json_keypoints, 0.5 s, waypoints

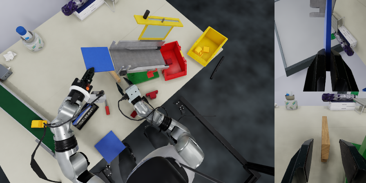R 377 -123 85, 100 3 -2, 3 -100 0, 37. L 419 -42 257, 55 -78 -29, 15 43 -89, 6. Camera 136 -33 823, 21 -16 -96, -60 -80 0
{"right": {"points": [257.5, -126.1, 87.5, 376.7, -94.2, 85.0, 378.3, -151.1, 85.2]}, "left": {"points": [353.4, 51.8, 291.7, 421.3, -36.7, 245.6, 417.5, -47.9, 268.7]}}

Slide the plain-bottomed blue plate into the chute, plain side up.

{"right": {"points": [257.5, -125.7, 87.3, 376.6, -93.4, 84.9, 378.2, -151.4, 85.1]}, "left": {"points": [346.5, 44.9, 283.4, 413.3, -44.6, 238.3, 410.4, -53.5, 256.0]}}
